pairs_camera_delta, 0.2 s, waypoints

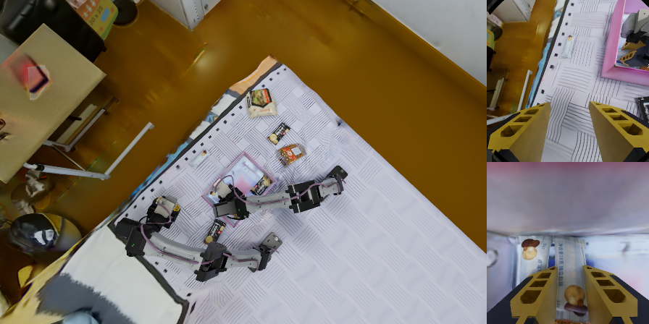R -88 138 1054, -37 -28 88, 69 -72 6, 30. L -306 174 896, 17 -48 86, 88 47 9, 54. Camera 1085, 0 -12 -99

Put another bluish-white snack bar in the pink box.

R: position x=-7 y=+11 z=+2 rotation rx=-0.9 ry=-0.5 rz=+0.1 grip=-3 | L: grip=+1
